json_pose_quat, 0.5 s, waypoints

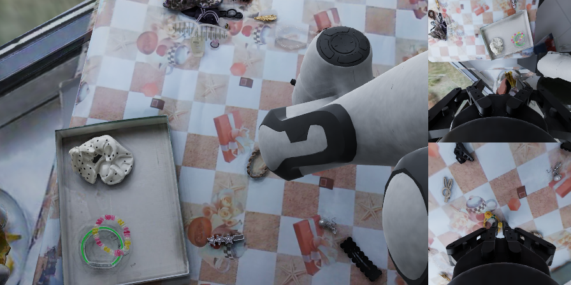R 464 -189 20, 0 0 -100, -91 42 0, 11. L 335 300 328, 3 1 -100, -100 4 -2, 85. Camera 86 -73 952, 34 5 -94, 14 -99 0
{"right": {"position": [0.464, -0.189, 0.020], "rotation": [0.000, -0.538, 0.843, -0.003], "gripper": 0.011}, "left": {"position": [0.335, 0.300, 0.328], "rotation": [0.014, -0.694, 0.720, -0.004], "gripper": 0.085}}

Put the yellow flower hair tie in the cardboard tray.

{"right": {"position": [0.459, -0.183, 0.066], "rotation": [-0.001, -0.562, 0.827, -0.003], "gripper": 0.000}}
